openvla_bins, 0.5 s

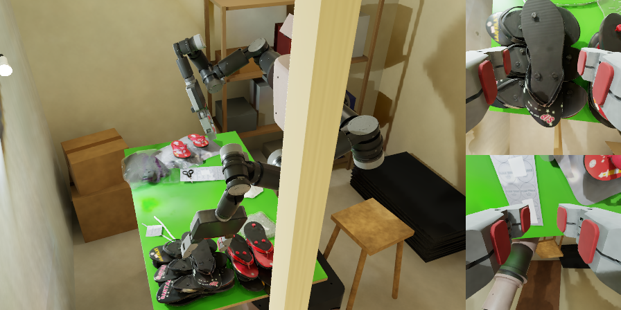R -93 -89 1849, 34 86 38, 0 -40 92, 47. L -97 310 1308, -27 56 79, 94 -4 35, 106. Camera 1120, 0 -83 -56

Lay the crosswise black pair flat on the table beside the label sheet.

128 128 128 128 128 128 110 123 140 135 128 128 129 217
